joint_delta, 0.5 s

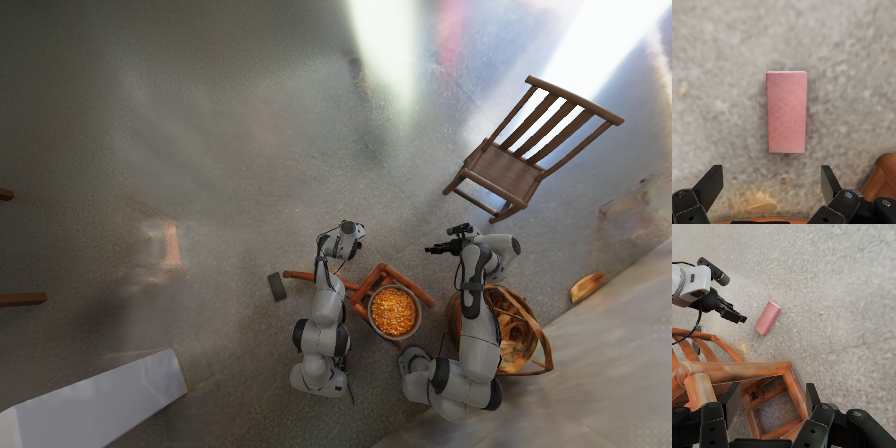R joints 8 8 -28 -97 39 93 -42, 590 -268 405, 7 58 -81, 30 -79 -54, 63. L joints -8 30 -4 -96 3 119 2, 630 124 144, -12 2 -99, -27 -96 1, 88. Camera 445 82 1601, 21 8 -97, 2 -100 -8

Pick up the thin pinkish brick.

R495580518554555491479501 L472680505676512476481501
